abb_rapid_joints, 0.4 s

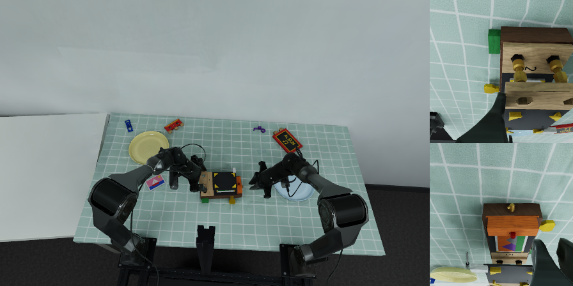R joints 14 93 -49 39 52 69, 247 -124 96, -6 49 -87, -99 -11 0, 16. L joints -26 93 -53 -37 44 -100, 256 74 105, 4 -48 -88, 99 10 -1, 79. Camera -141 30 1025, 53 1 -85, 6 -100 3
T_ROB_R: MoveAbsJ [14.3,92.8,-48.6,39.5,51.7,68.9], vmax, fine, tool0;
T_ROB_R: g_MoveTo 15.5;
T_ROB_L: MoveAbsJ [-25.8,92.8,-53.0,-36.7,44.0,-99.8], vmax, fine, tool0;
T_ROB_L: g_MoveTo 79.5;

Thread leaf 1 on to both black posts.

T_ROB_R: g_MoveTo 15.8;
T_ROB_L: MoveAbsJ [-26.3,93.7,-52.2,-38.8,42.0,-98.0], vmax, fine, tool0;
T_ROB_L: g_MoveTo 68.4;
